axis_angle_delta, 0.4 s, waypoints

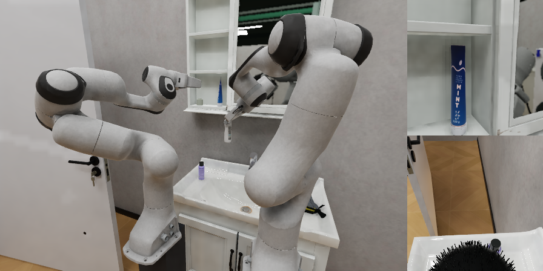R 446 87 377, 5 69 -72, 100 -5 2, 40. L 425 273 559, 90 -40 -18, -41 -91 -1, 55. Camera -506 -207 567, 88 40 -26, 42 -91 0

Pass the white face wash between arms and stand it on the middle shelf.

right position: 0.1 0.7 17.8; rotation: 0.55 0.60 0.58 1.8; gripper: 3.5
left position: -4.8 -8.4 -0.3; rotation: -0.04 0.01 -1.00 8.0; gripper: 5.5
